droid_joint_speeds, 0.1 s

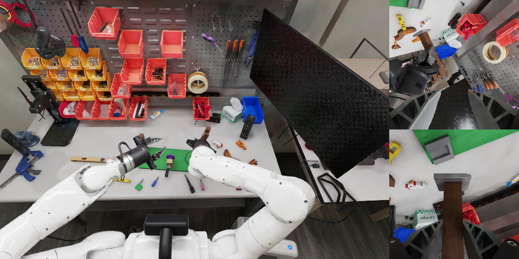R joints 68 -60 -51 -123 4 16 48, 506 -119 213, 75 -4 -66, 27 92 26, 22. L joints -115 -49 96 -140 76 10 10, 399 54 345, 70 -67 -25, 69 54 48, 33. Camera -81 -61 1046, 62 -2 -78, 0 -100 3

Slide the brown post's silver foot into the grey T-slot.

[-0.09, -0.03, -0.18, -0.06, -0.19, 0.03, -0.10, 1.00, 0.00, 0.00, 0.00, 0.00, 0.00, 0.00, 0.00, 0.58]
